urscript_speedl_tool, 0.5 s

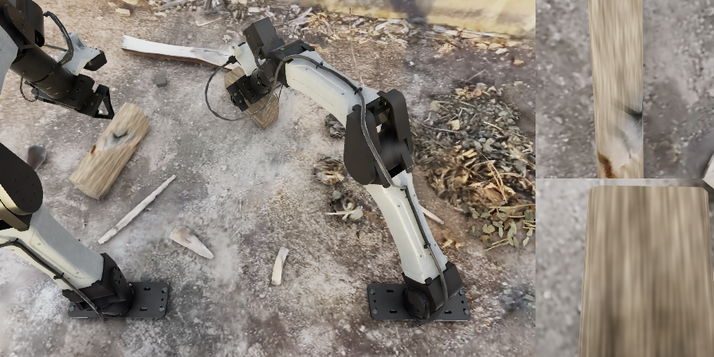R -55 634 591, -40 81 42, 73 0 68, 98. L -380 524 445, 9 97 21, 94 -1 -35, 89. Camera 711, -1 89 46, 100 1 0

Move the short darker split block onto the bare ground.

speedl(in_tool([-0.001, 0.000, 0.000, 0.00, 0.00, 0.00]), a=5) # right
rq_move(70) # right
speedl(in_tool([0.000, 0.000, 0.000, 0.00, 0.00, 0.00]), a=5) # left
rq_move(26) # left
